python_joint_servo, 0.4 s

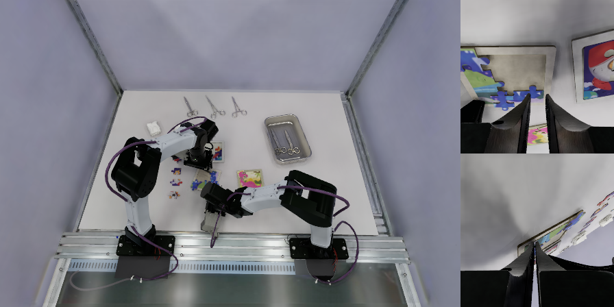R joints 70 108 53 0 10 -103, 204 86 14, 35 49 -80, 5 84 54, 0. L joints -31 109 75 -55 -4 -108, 298 103 31, 5 5 -100, 97 -22 4, 15. Camera -176 0 942, 52 1 -86, 2 -100 0
right.servo_j([1.222, 1.880, 0.933, 0.006, 0.171, -1.806])
right.gripper.move(0.000)
left.servo_j([-0.546, 1.910, 1.316, -0.955, -0.071, -1.884])
left.gripper.move(0.015)

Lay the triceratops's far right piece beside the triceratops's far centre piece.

right.servo_j([1.217, 1.881, 0.940, -0.021, 0.153, -1.806])
left.servo_j([-0.545, 1.959, 1.308, -0.953, -0.068, -1.884])
